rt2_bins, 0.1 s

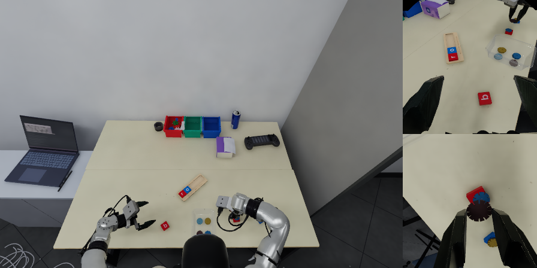R 282 -148 74, 4 -1 -100, 93 -37 4, 28. L 269 226 164, 43 -80 -42, -88 -48 2, 83. Camera -48 17 1029, 65 -2 -76, -3 -100 0

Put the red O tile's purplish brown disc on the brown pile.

0 125 134 128 129 129 131 187 128 128 128 128 128 128 0
